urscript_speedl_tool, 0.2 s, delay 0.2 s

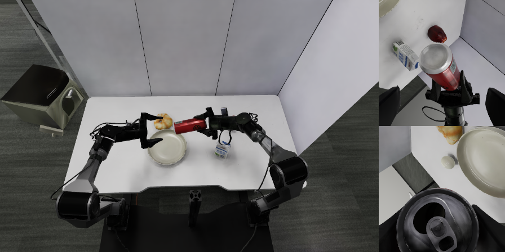R 55 820 534, -79 53 32, 24 74 -63, 57. L -114 780 481, 77 46 43, 3 -71 71, 84. Camera 1060, 1 84 54, 100 -2 0

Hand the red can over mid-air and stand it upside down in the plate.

speedl(in_tool([-0.026, -0.003, 0.008, 0.12, -0.07, 0.22]), a=5) # right
rq_move(120) # right
speedl(in_tool([-0.007, 0.010, -0.003, -0.04, -0.02, -0.05]), a=5) # left
rq_move(37) # left
